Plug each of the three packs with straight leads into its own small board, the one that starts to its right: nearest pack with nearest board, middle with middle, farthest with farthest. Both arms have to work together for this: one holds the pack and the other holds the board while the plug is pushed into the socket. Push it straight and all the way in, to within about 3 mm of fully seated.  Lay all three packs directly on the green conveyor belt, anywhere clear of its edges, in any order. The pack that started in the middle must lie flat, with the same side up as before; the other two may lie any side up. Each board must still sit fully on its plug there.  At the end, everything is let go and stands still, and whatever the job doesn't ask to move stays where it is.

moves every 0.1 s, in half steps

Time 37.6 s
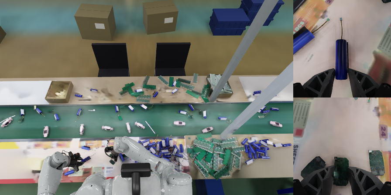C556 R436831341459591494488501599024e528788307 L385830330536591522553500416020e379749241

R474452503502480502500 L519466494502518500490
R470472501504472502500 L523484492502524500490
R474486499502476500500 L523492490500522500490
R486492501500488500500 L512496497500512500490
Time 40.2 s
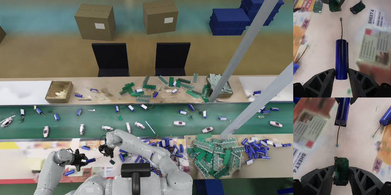C556 R426824341461591483459499591024e522776322 L395825328541590512527501404020e374741245

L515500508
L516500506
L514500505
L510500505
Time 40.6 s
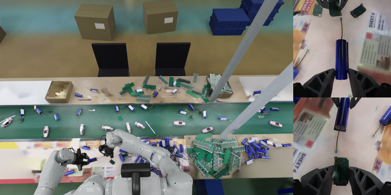C556 R426824341461591483459499591024e522776322 L398826329541591512527501404020e374741246

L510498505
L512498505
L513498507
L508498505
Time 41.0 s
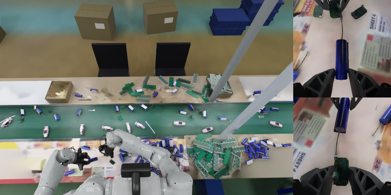C556 R426824341461591484459499591024e522776322 L399826330540591512528500404020e374741247

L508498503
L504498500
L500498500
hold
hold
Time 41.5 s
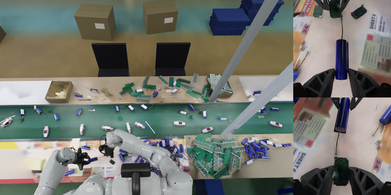C556 R426824341461591484459499591024e522776322 L399826330540591512527501404020e374741247

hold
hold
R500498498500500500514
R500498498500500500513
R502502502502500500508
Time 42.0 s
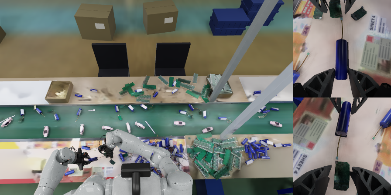C556 R425823340460590483459499591036e522776322 L399825330541590512527501404020e374741247

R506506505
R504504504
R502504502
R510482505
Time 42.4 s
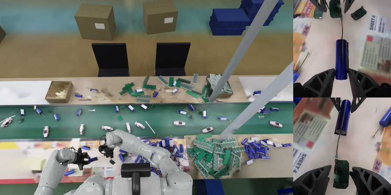C556 R426823340461590483459499591036e523776322 L399825330541590512527501404020e374741247

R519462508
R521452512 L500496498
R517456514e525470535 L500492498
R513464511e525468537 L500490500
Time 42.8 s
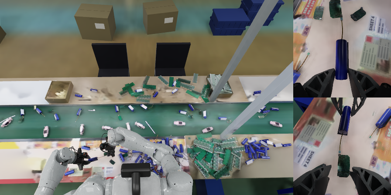C556 R430815341460590482459500591036e526773326 L399824330541590512527501404020e374741246

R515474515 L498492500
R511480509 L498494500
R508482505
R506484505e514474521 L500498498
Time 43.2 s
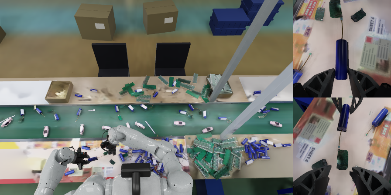C556 R431812342461590483459499591036e529770330 L399823330541590513527501404020e374741246

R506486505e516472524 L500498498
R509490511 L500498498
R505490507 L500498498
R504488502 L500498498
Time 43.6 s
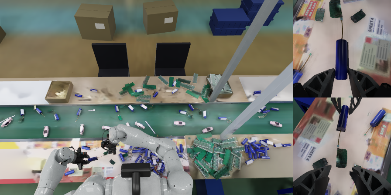C556 R432810343461591484459498591036e531766333 L399823330541590513527501404020e374741246

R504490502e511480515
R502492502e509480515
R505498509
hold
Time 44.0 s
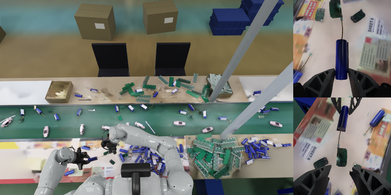C556 R433809343461591484459499591036e532764334 L399822330541590512527501404020e374742246

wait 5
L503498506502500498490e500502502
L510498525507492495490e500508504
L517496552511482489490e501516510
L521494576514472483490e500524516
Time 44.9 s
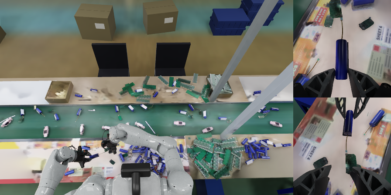C556 R433809344461591484459498591036e532764334 L402822337545587521536504407020e374744247

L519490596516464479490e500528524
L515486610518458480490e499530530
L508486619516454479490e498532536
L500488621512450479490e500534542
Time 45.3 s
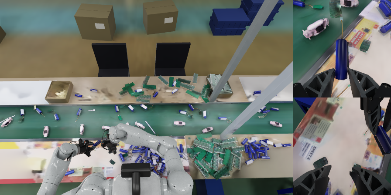C556 R433809344461591484459498591036e532764334 L405819359547576545565505424020e374750253

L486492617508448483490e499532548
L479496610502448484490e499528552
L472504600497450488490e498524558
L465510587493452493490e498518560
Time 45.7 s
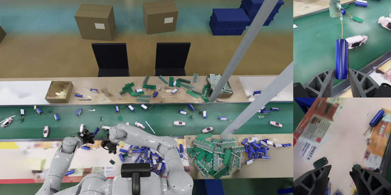C556 R433809344461591484459498591036e532764334 L400820380534572561589497454020e374755263

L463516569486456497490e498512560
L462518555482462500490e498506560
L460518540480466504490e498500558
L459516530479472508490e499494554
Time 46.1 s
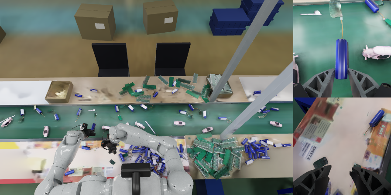C556 R433809344461591484459498591036e532764334 L393824389518580557598492481020e374756274

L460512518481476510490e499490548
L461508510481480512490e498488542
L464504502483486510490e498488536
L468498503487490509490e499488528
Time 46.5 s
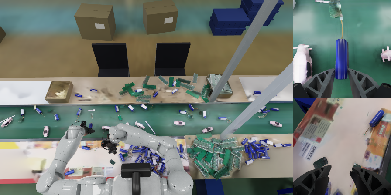C556 R433809344461591484459498591036e532764334 L386827390506588547600497494020e374755282

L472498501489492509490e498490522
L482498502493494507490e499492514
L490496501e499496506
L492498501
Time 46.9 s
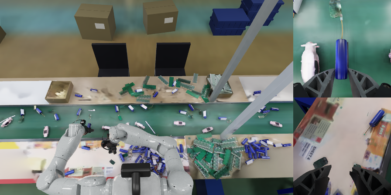C556 R433809344461591484459498591036e532764334 L384827390501590543600500497020e374754285

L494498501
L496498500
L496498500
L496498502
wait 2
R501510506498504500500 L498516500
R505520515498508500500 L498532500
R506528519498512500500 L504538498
